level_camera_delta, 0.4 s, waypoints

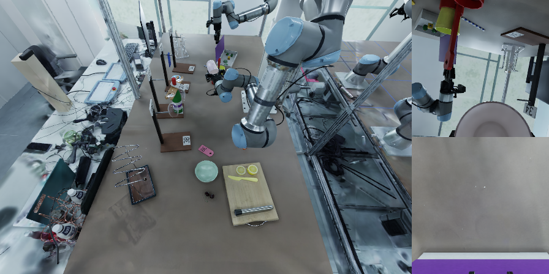R 129 824 1753, 8 100 -2, 32 -1 95, 37. L 67 739 1146, -24 2 97, -96 18 -24, 76. Camera 996, 2 80 59, 100 -2 0

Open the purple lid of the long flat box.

R494500501498500496517 L500500500500500500460
